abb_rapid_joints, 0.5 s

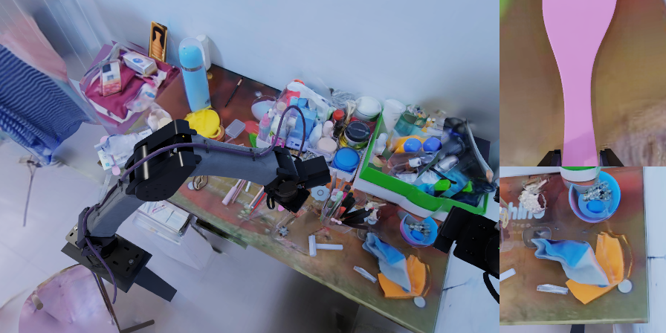R joints -14 74 91 -79 -7 -11, 275 -358 314, 47 1 -88, -2 -100 -2, 90. L joints -49 134 99 -44 -10 -38, 342 -37 14, 25 -4 -97, -17 -99 0, 17. Camera -17 -110 800, 44 24 -87, 47 -88 0
T_ROB_R: MoveAbsJ [-14.0,74.5,91.1,-79.2,-6.9,-11.3], vmax, fine, tool0;
T_ROB_R: g_MoveTo 89.6;
T_ROB_L: MoveAbsJ [-48.7,133.6,99.3,-44.1,-9.6,-37.7], vmax, fine, tool0;
T_ROB_L: g_MoveTo 16.8;

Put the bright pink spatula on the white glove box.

T_ROB_L: MoveAbsJ [-42.5,119.1,96.3,-56.8,-5.5,-36.0], vmax, fine, tool0;
T_ROB_L: g_MoveTo 12.5;
